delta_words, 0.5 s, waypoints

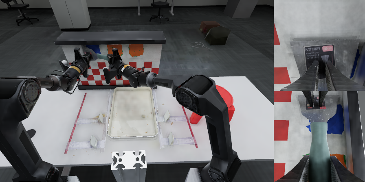R -139 357 605, -58 0 81, -1 -100 0, 27. L -263 363 641, 19 -1 98, 0 -100 -1, 9. Camera 637, 0 70 72, 100 1 0

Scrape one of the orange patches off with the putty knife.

R right 65 near 10 tipaway 1 ccw 1 close 27 L right 70 near 5 tipaway 0 close 1
